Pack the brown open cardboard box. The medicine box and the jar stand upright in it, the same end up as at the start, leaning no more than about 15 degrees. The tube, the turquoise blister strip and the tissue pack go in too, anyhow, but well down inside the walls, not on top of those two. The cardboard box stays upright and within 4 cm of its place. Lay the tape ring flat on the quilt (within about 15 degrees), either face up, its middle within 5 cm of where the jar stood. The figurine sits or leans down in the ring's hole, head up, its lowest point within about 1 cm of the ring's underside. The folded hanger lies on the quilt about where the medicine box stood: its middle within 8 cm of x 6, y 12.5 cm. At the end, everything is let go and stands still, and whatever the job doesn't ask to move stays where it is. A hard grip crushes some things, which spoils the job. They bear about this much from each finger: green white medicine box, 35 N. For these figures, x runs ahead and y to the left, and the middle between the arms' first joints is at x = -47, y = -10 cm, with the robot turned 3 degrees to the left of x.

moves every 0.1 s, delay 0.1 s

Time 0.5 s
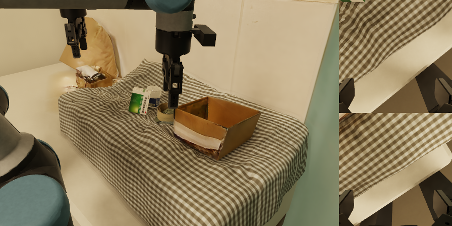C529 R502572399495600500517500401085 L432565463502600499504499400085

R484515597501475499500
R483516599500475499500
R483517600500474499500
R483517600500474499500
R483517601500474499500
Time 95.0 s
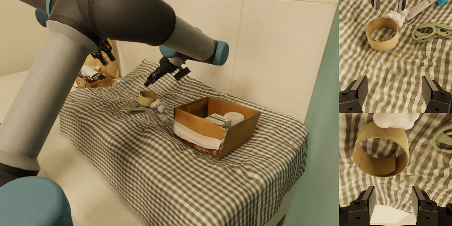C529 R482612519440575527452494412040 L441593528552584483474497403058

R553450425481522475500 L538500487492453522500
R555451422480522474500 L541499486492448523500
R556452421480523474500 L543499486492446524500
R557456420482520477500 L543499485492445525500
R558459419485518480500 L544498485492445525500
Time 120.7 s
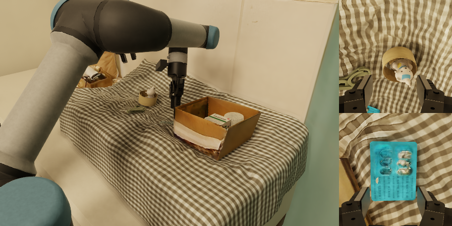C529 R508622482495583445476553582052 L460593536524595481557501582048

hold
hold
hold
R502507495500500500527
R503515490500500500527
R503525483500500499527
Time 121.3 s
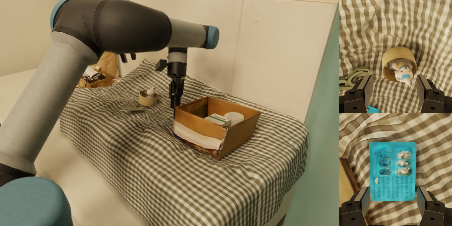C529 R508622482495583445476553582052 L460593536524595481557501582048

R503532477500500499527
R502532476500500499515
R501531476
R501527479
R501522481
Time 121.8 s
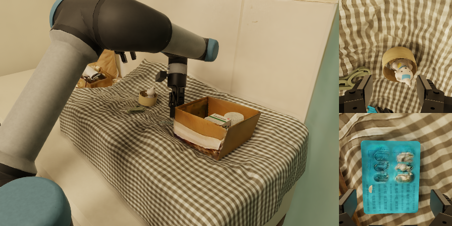C529 R508633476495583444476553581079 L460593536524595481557501582048

R501515486
R502508491
R502503495
R502499497
R502498498
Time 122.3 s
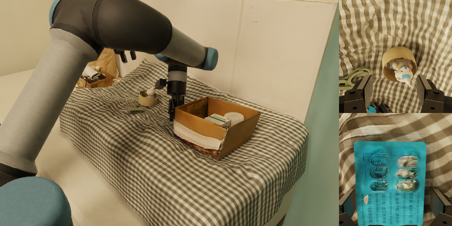C529 R508637473495583444476553581079 L460593536524595481557501582048

R502497498
R502497498
R501498499
R501498499
hold
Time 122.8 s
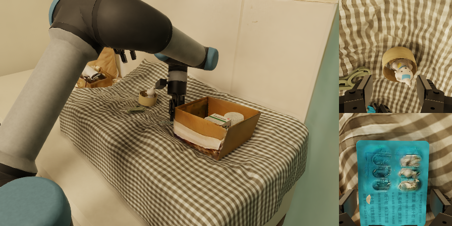C529 R509637472495583444476553581079 L460593536524595481557501582048

hold
hold
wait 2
R500501501500500500460
R500501501500500500460
R500501501500500500460
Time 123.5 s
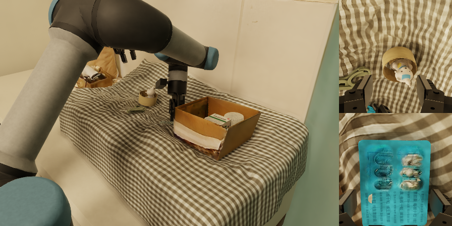C529 R509637472495583445476553581079 L460593536524595481557501582048

hold
R499501501500500500460
R499501500500500500460
R499501500500500500460
hold
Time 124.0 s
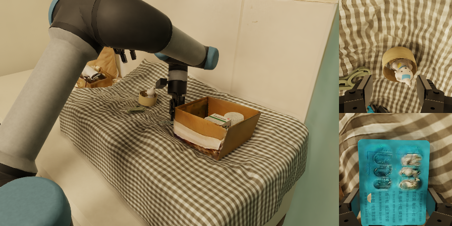C529 R509636473495583445476553582067 L460593536524595481557501582048

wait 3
R500492504
R500482509
R501467515
R502454520
R502438520506498500490
R503427518512496500490
R504417512519493500490
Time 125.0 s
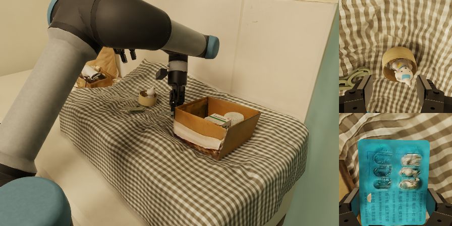C529 R509625477496584446476551582067 L460593536524595481557501582048

R505409507525491499490
R519414495527490499490
R532421484528490499490
R549443470526491499490
R563462460523492499490
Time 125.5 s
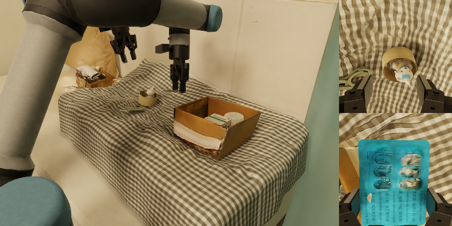C529 R514601477500595469468529590067 L460593536524595481557501582048

R571478454520493499490
R575489451518494499490
R565494457514495499490
R554496464512496499490
R537497475508497499490
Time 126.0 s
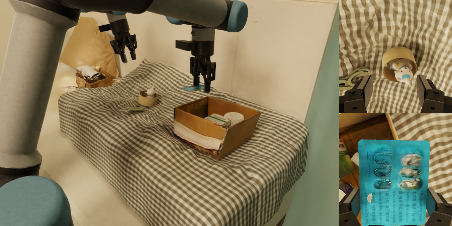C529 R534597465502599488462512592067 L460593536524595481557501582048

R523497484505498499490
R513497491503499499490
R506497495
R503496497
R502496498
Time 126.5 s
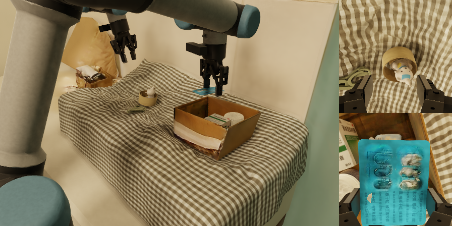C529 R539597461502600492460509591067 L460593536524595481557501582048

R501496499
R501497499
hold
hold
hold
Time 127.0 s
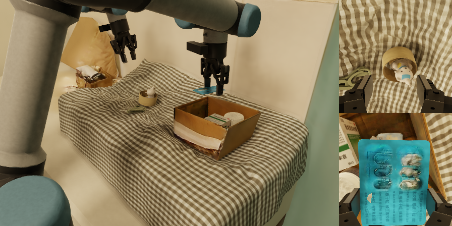C529 R540596460503600492460508591067 L460593536524595481557501582048

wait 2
R500510500
R500519499
R501535498
R501549497
R501553496
R501552496
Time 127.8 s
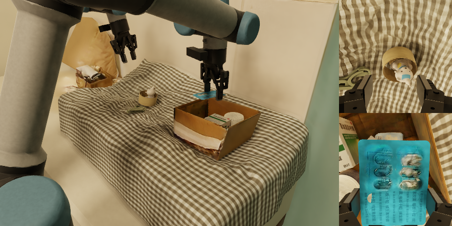C529 R540602460503600493460508592067 L460593536524595481557501582048

R501545496
R501538497
R501527498
R500519498
R500512499
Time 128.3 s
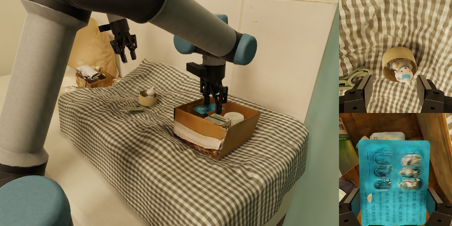C529 R540614459503600493461508592067 L460593536524595481557501582048

R500508499
R500506499
R500505499
R500505499
R500503500
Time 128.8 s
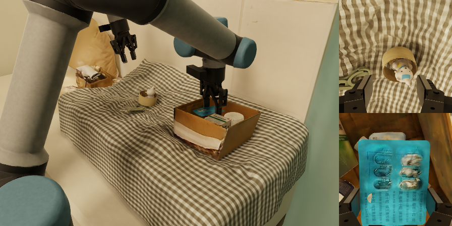C529 R540615459503600492460508591067 L460593536524595481557501582048

R500502500
hold
hold
hold
hold
R500499500500500500514
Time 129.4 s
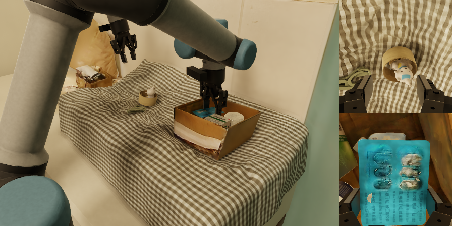C529 R540616459503600492460508591067 L460593536524595481557501582048

R500499500500500500506
R500499500500500500506
R500499500500500500506
R501499500500500500505
R501499500
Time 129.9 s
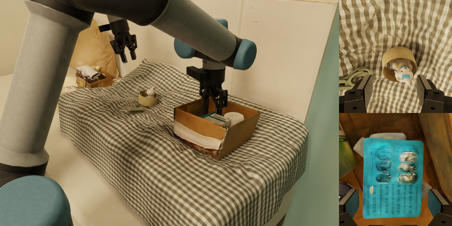C529 R540616459503600492460508591073 L460593536524595481557501582048

R501499501
hold
hold
hold
hold
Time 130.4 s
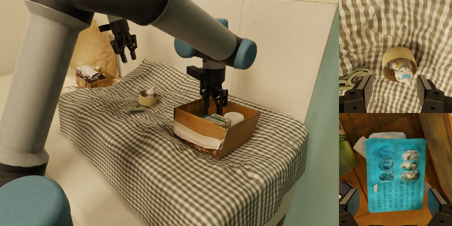C529 R540616459503600492460508591074 L460593536524595481557501582048

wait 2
R499489500
R499478501
R498454503
R498433505
R497417507
R496408508
R496417507
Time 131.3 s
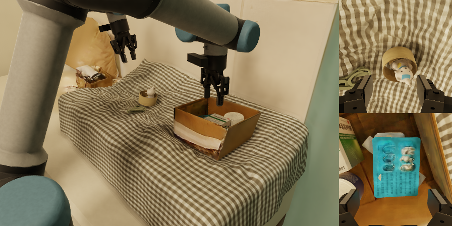C529 R540600460502600491460509591074 L460593536524595481557501582048

R496429506
R497450504
R497467502
R498480501
R498488501
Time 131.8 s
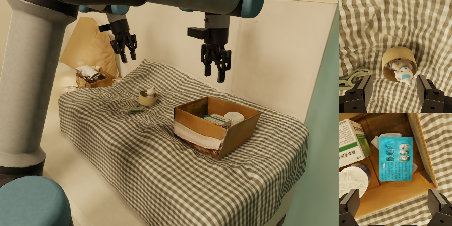C529 R540585462502600491460509591074 L460593536524595481557501582048

R498492501
R498494501
R498495501
R499497500
hold
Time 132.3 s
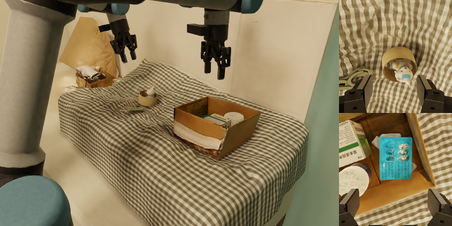C529 R539582462503600492460508591074 L460593536524595481557501582048

hold
hold
hold
R500502500
R500502500
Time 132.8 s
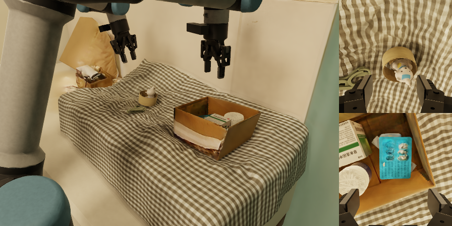C529 R539582462503600492460508591074 L460593536524595481557501582048

R500502500
hold
hold
hold
hold
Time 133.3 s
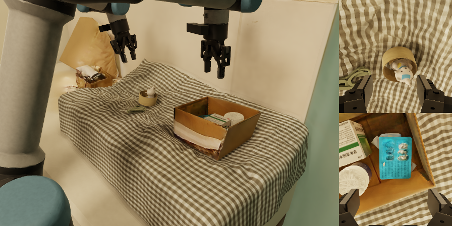C529 R539582462503600492460508591074 L460593536524595481557501582048

hold
hold
hold
hold
hold
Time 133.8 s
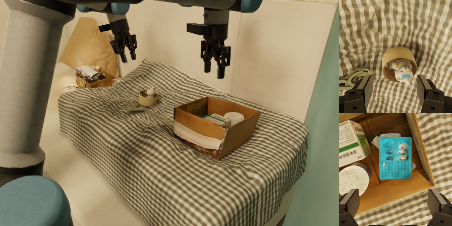C529 R539582462503600492460508591074 L460593536524595481557501582048

done
